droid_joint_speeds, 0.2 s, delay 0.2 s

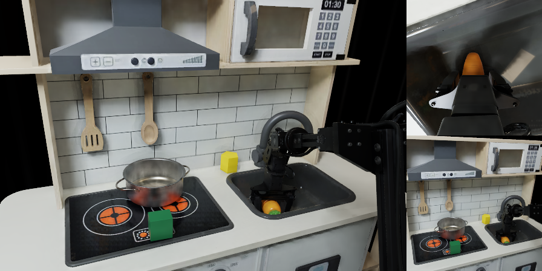R joints -19 24 0 0 67 4, 352 -118 -46, -1 1 -100, -38 -92 0, 51. Camera -91 295 356, 82 -44 -37, -46 -89 4

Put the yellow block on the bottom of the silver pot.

[0.00, -0.02, -0.02, 0.00, 0.03, 0.00, 0.01]
